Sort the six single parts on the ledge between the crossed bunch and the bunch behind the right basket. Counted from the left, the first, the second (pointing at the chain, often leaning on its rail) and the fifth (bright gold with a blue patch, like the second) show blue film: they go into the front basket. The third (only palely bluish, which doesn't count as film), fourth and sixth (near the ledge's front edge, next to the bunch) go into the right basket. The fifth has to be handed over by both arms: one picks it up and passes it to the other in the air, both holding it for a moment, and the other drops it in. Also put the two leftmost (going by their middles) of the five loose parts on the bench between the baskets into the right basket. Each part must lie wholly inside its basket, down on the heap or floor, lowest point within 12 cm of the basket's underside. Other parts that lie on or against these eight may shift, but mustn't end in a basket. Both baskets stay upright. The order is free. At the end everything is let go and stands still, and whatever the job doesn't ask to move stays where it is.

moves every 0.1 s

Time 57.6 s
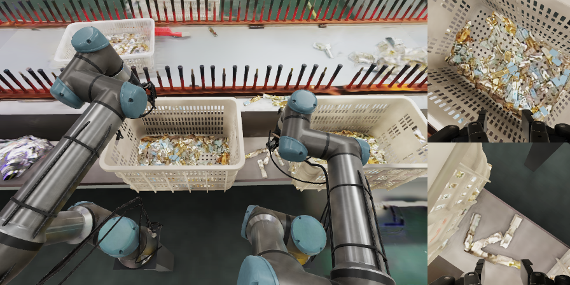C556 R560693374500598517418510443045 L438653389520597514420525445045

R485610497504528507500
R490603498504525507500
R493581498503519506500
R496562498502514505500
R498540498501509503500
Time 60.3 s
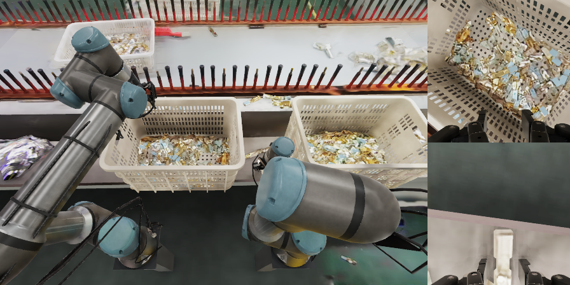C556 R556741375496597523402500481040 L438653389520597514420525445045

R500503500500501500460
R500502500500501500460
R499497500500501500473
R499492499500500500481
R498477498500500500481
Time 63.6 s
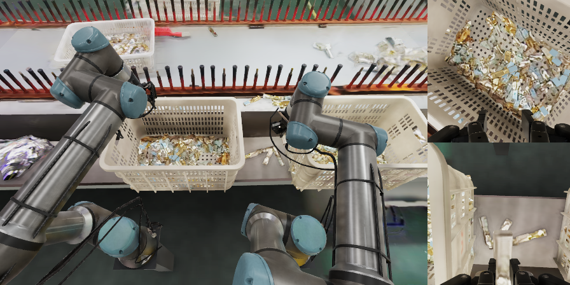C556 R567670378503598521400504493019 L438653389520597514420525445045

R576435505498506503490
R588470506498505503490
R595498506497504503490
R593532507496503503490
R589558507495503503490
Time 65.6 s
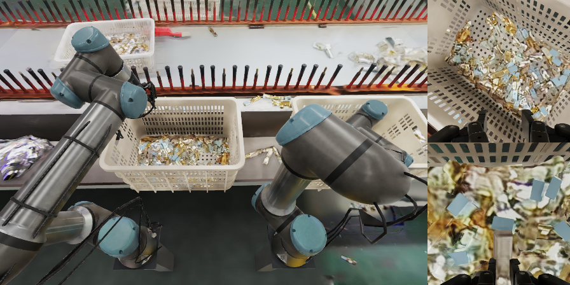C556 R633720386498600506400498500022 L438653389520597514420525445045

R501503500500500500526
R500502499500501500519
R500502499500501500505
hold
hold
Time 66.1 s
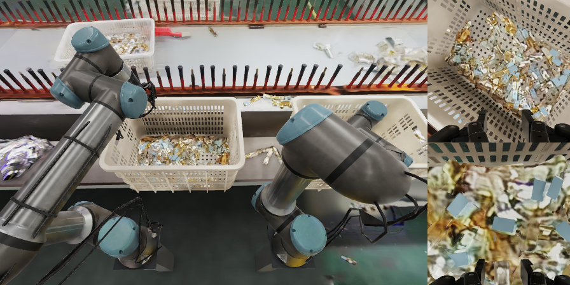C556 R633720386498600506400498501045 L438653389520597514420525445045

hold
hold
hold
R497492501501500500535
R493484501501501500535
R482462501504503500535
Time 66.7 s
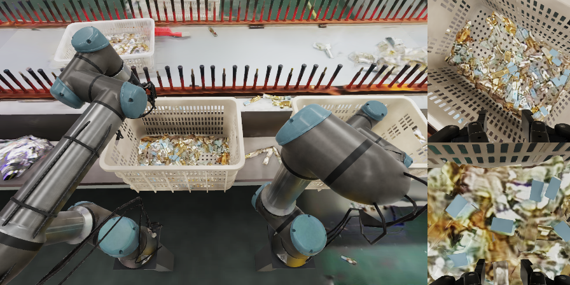C556 R633719385498600506400498501051 L438653389520597514420525445045

R472442501506504500535
R462422502508506500522
R454409501510507499508
R449400501511508499500
R447395501512509500500
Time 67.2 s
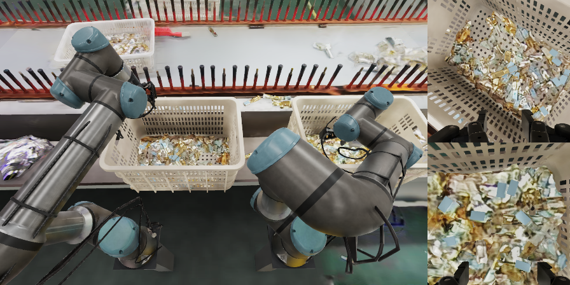C556 R622697386499599515400497508079 L438653389520597514420525445045

R443393501512509500500
R439392500512509500500
R426404500513508498500
R413417500514507496500
R399440499514506493500
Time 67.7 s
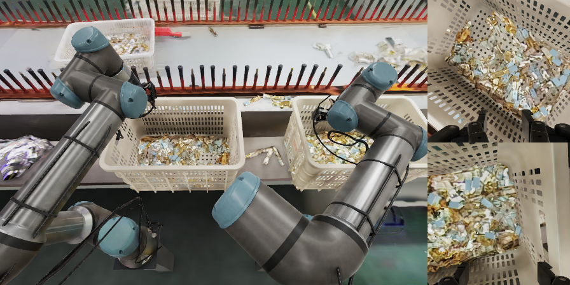C556 R602667386502596527401497516080 L438653389520597514420525445045

R389460499513504491500
R388486499513503490500
R389506499514503490500
R403534499515503492500
R416555499516503494500
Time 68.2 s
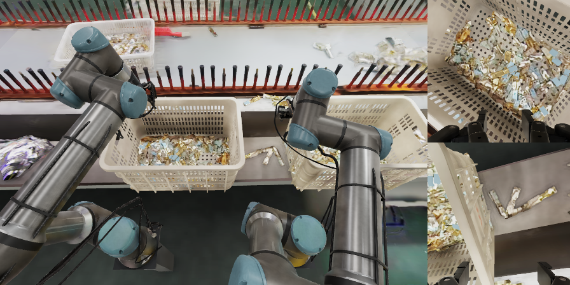C556 R570664386512591540402504520080 L438653389520597514420525445045

R436572499516503497500
R452582499516503499500
R466586500514503501500
R475586501512503502500
R481582502510502503500
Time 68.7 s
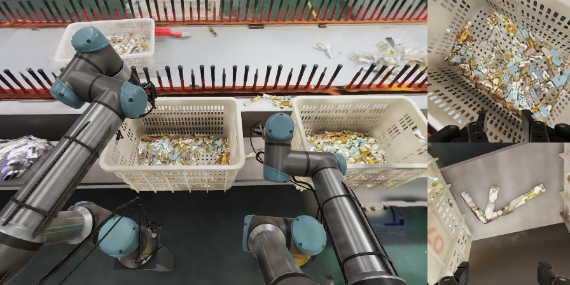C556 R555688386515583553403502524080 L438653389520597514420525445045

R484578502509502503500
R486572503508502503500
R487568503507502502500
R488563503506501502500
R488560503506501501500
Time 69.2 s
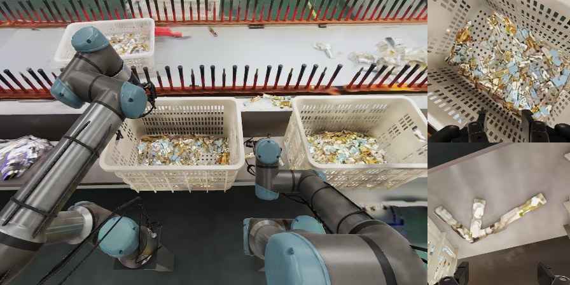C556 R551710388514579559404497526080 L438653389520597514420525445045

R488556504505500501500
R488553505504500501500
R490544506
R491535506
R494524504
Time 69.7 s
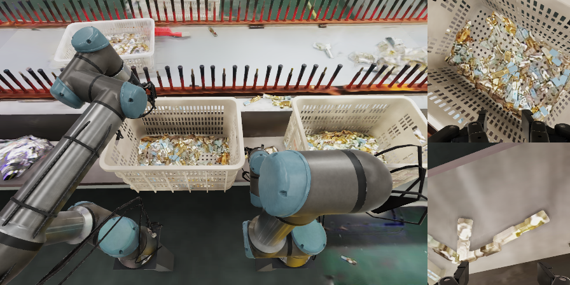C556 R548725389513577562404495526080 L438653389520597514420525445045

R496514503
R498508501
R499504501
hold
hold
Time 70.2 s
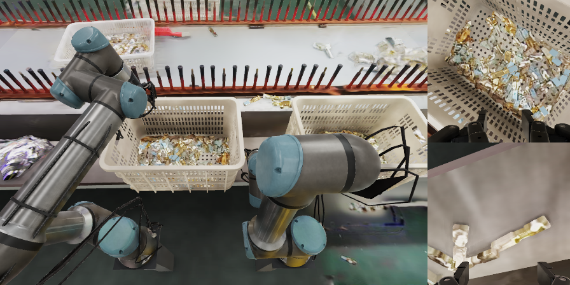C556 R547728390513577562404495526080 L438653389520597514420525445045

hold
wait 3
R499503501
R498507502
R495518507
R493528512499500501500
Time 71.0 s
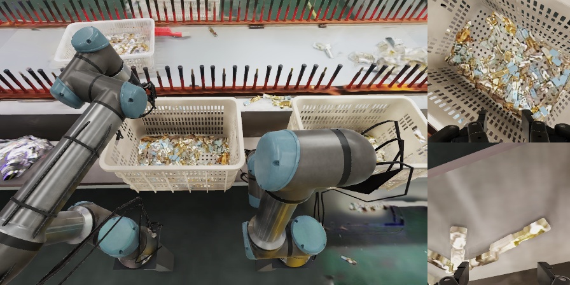C556 R547730391513577562404495526080 L438653389520597514420525445045

R493533517497501501500
R493535520494501501500
R495529519493501501500
R497524517493501501500
R498517512495501500500
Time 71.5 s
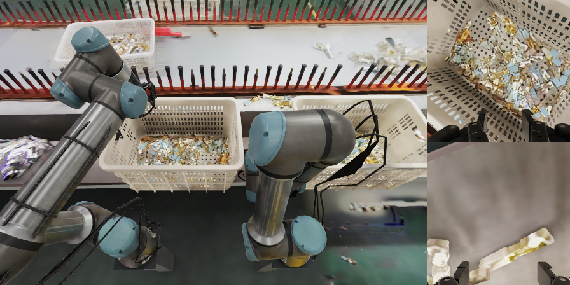C556 R545738396513580558404496527080 L438653389520597514420525445045

R499512508496500500500
R500507505498500500488
R500504502499500500488
R500502501499500500488
hold
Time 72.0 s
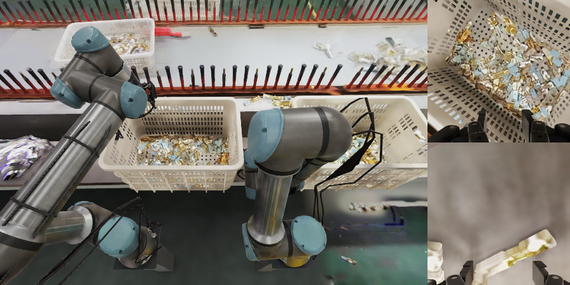C556 R544741397513582556404496527069 L438653389520597514420525445045

hold
hold
hold
hold
hold
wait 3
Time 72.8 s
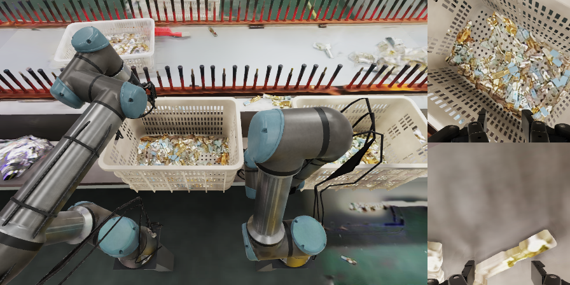C556 R545741397513582556404496527068 L438653389520597514420525445045

R500499500500500500489
R500499500500500500489
R500498500500500500477
R500498500500500500477
R500498500500500500460
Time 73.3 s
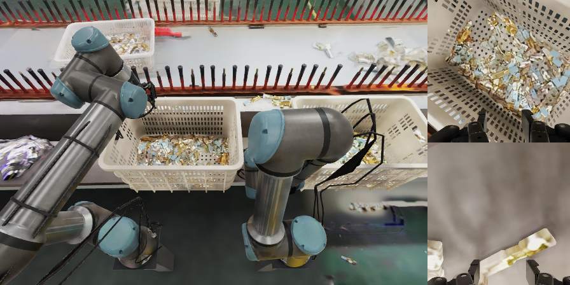C556 R545740398513582556404496527052 L438653389520597514420525445045

R500498500500500500460
R500499500500500500460
R500499500500500500460
R500498497500500500466
R501493494501500500481
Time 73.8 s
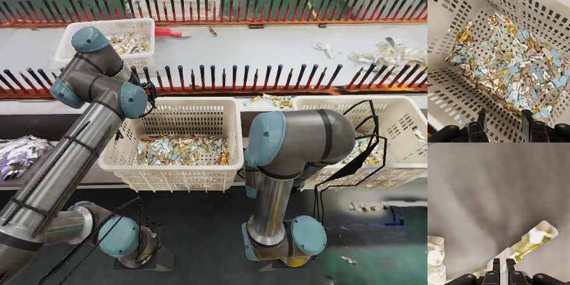C556 R545739398513581557404496527007 L438653389520597514420525445045

R502487490503500501490
R503481487505501501495
R504475484506501501500
R505470482507501500500
R504472484506501500500
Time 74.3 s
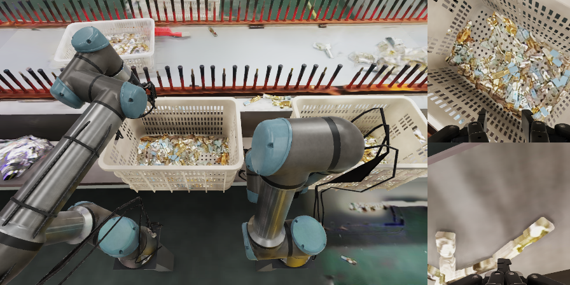C556 R546733394513579560404494528000 L438653389520597514420525445045

R504476487505501500500
R503483491503501500500
R502490494
R501495497
R501498498
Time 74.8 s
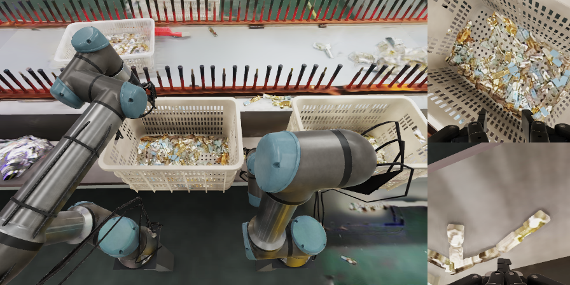C556 R547728391513577563404493528000 L438653389520597514420525445045

hold
hold
hold
hold
hold
R499502500499500500540
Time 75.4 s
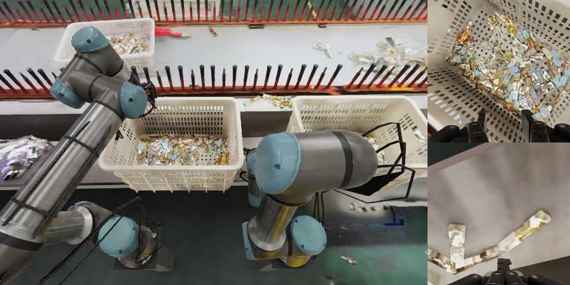C556 R547728391513577563404493529000 L438653389520597514420525445045

R499502500498501500540
R499497499496503500540
R500491498494505500540
R501485497491506500540
R501480497489508500529
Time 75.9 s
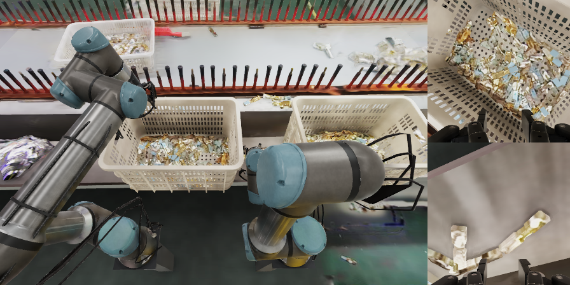C556 R547727390515580558405495532040 L438653389520597514420525445045

R502480500485509499516
R502480503482509499516
R500489510479508500507
R498498517476506501500
R493516519478504504500
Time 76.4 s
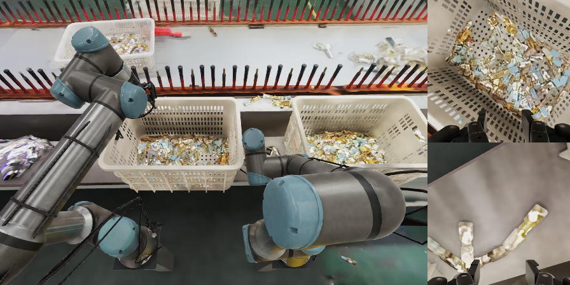C556 R547723392520589540409502540056 L438653389520597514420525445045

R488533520480503507500
R487545516485502508500
R487551513490502508500
R490546509494502506500
R492540507497501505500
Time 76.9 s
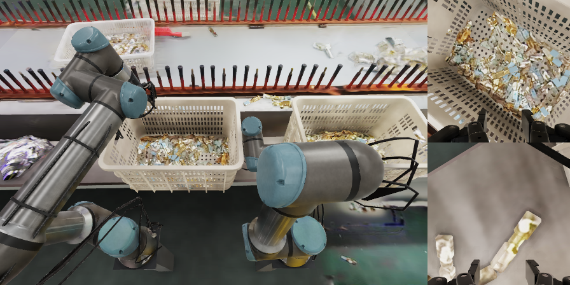C556 R544735397515596526409503542056 L438653389520597514420525445045

R494528505499501503500
R496520503
R497512501500500501460
R498506500500500501460
R499503500500500501460
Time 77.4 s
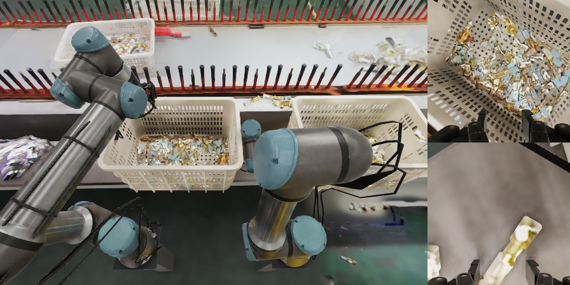C556 R543741398513596525410501543050 L438653389520597514420525445045

hold
R500501500500500500460
R500501500500500500471
R500497501499500500481
R501493501499500499481
